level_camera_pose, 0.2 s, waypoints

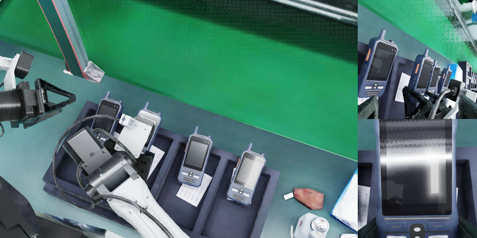R -94 846 305, 19 79 59, 93 4 -36, 54. L -236 724 363, 78 53 32, 59 -81 -9, 74. Camera 949, 0 91 41, 100 0 0
R476711326519579559593504464054 L441681341578553532559419491074

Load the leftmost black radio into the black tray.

R479712326524577559593499464034 L440680340576556534562423488075
